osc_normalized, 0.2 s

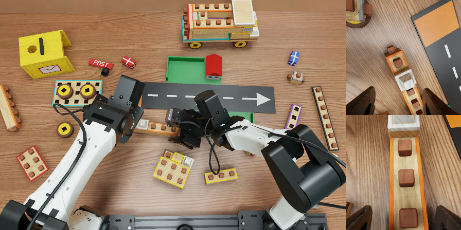R 281 27 31, 14 71 -69, 98 -22 -3, 62. L 285 161 131, 33 4 -94, 82 -51 27, 48. Camera 18 44 908, 34 -2 -94, -3 -100 1

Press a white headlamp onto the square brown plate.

[-0.001, -0.004, -0.002, -0.006, 0.008, -0.002, -0.30, 0.026, -0.037, -0.042, -0.113, 0.155, 0.102, -0.02]
